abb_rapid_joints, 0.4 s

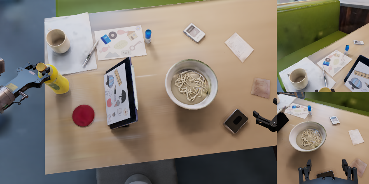R joints -51 30 79 -127 32 45 69, 257 -428 274, 76 32 -57, 39 -92 1, 71. L joints -1 53 -8 -110 -40 44 -34, 488 261 235, 69 -55 -47, -62 -78 0, 30. Camera 163 -24 965, 27 -3 -96, -12 -99 0
T_ROB_R: MoveAbsJ [-51.5,30.3,79.2,-127.4,31.7,45.3,69.5], vmax, fine, tool0;
T_ROB_R: g_MoveTo 70.6;
T_ROB_L: MoveAbsJ [-1.0,53.0,-8.1,-110.1,-40.4,43.8,-34.2], vmax, fine, tool0;
T_ROB_L: g_MoveTo 30.1;

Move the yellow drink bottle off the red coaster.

T_ROB_L: MoveAbsJ [-3.6,51.3,-4.8,-106.5,-38.7,42.3,-32.4], vmax, fine, tool0;
T_ROB_L: g_MoveTo 10.3;
